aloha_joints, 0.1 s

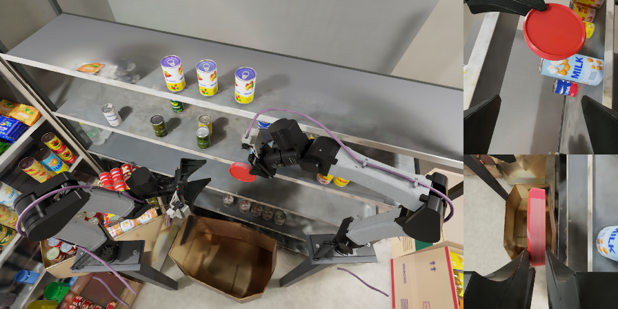R joints 53 77 69 -34 -13 -12, 195 -86 532, 26 72 -65, 94 -34 1, 16. L joints -48 87 19 73 37 74, 203 65 505, 9 -99 7, -21 -9 -97, 87. Camera -187 -7 1199, 55 -2 -83, -3 -100 0
[-0.834, 1.519, 0.332, 1.274, 0.639, 1.297, 1.00, 0.932, 1.339, 1.205, -0.591, -0.221, -0.202, 0.19]

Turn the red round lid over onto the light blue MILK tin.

[-0.823, 1.523, 0.290, 1.271, 0.666, 1.290, 1.00, 1.023, 1.259, 1.158, -0.563, 0.053, -0.376, 0.00]
